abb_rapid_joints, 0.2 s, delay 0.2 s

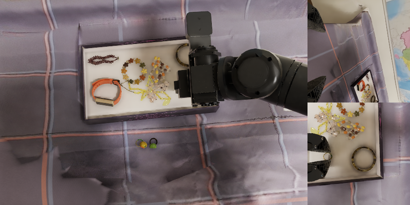R joints -62 -30 86 -84 -123 24 -62, 491 -86 16, 31 0 -95, -1 -100 0, 15. L joints 33 7 60 -140 0 45 -76, 266 445 207, 75 -29 -59, -36 -93 0, 92. Camera 167 26 859, 33 -3 -94, -8 -100 0
T_ROB_R: MoveAbsJ [-61.7,-29.7,85.8,-83.9,-122.9,24.2,-61.5], vmax, fine, tool0;
T_ROB_R: g_MoveTo 15.4;
T_ROB_L: MoveAbsJ [32.9,6.8,59.9,-140.2,-0.1,44.8,-75.9], vmax, fine, tool0;
T_ROB_L: g_MoveTo 92.4;

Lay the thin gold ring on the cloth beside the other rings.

T_ROB_R: MoveAbsJ [-63.2,-32.9,83.4,-92.6,-127.2,23.5,-68.8], vmax, fine, tool0;
T_ROB_R: g_MoveTo 0.0;
